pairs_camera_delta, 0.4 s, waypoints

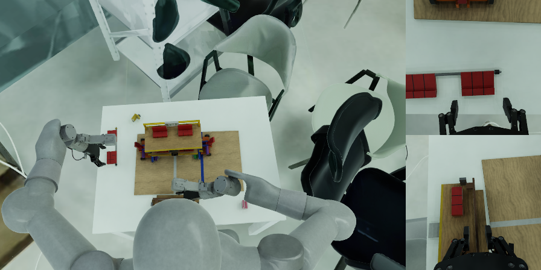R -93 248 1198, -71 28 65, 0 -92 40, 24. L -437 89 1306, 28 35 89, 12 91 -40, 70. Camera 1278, -1 -40 -92

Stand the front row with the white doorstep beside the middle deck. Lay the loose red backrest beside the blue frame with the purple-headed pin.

R: position x=-9 y=+7 z=+12 rotation rx=+0.0 ry=+0.1 rz=+0.0 grip=+1 | L: position x=+7 y=+3 z=+13 rotation rx=+0.0 ry=-0.2 rz=+0.7 grip=+1
